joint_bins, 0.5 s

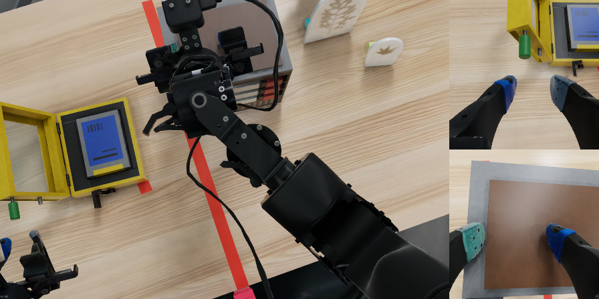R joints 32 -5 -28 68 -2 -33 -59, 432 -72 169, 67 -17 -73, -12 -99 11, 58. L joints 33 -37 -9 107 -36 -1 25, 257 250 139, 76 -8 -65, -10 -100 1, 34. Camera 137 -2 817, 21 -8 -98, -35 -94 0

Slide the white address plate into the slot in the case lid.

122 151 128 146 144 133 126 161 128 128 128 128 128 128 128 95
